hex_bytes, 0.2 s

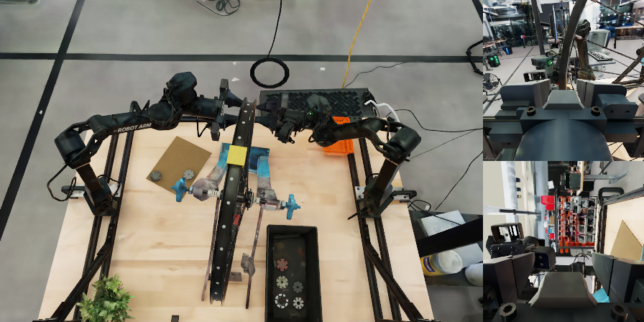R 62 819 552, -99 0 15, 0 100 0, 66. L 16 716 485, 99 1 -15, -15 8 -99, 37. Camera 1033, 1 91 42, 100 -1 0

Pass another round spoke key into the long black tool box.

8008008008008008002BE76584A5FB7587168BA7EC
